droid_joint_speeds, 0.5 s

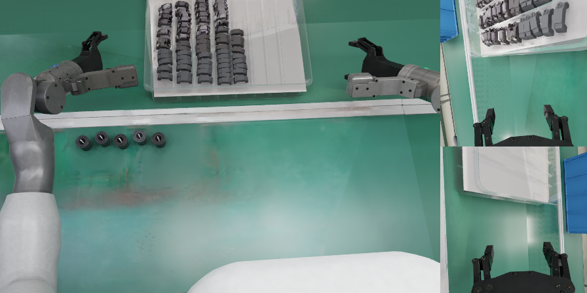R joints 19 32 -10 -72 -39 -21 43, 576 -257 118, 66 47 -59, 67 2 75, 71. L joints -22 27 7 -73 51 -12 -48, 613 307 117, 72 -26 -65, -67 -1 -74, 72. Camera 126 60 890, 31 -1 -95, -3 -100 0

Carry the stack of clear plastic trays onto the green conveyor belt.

done
